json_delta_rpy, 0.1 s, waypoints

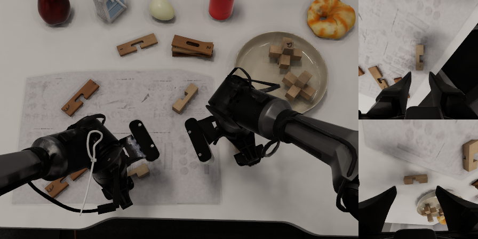R 287 -86 68, 12 -17 -98, 91 41 3, 89. L 187 148 58, 0 0 -100, -85 -52 0, 38. Camera -1 26 859, 37 0 -93, 4 -100 1

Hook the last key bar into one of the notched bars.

{"right": {"position": {"x": -1.7, "y": 0.3, "z": -9.9}, "rotation": {"roll": -3.1, "pitch": 0.2, "yaw": 4.9}, "grip": 0.90}, "left": {"position": {"x": 0.0, "y": -0.1, "z": 0.0}, "rotation": {"roll": 0.6, "pitch": 0.4, "yaw": 0.1}, "grip": 0.39}}
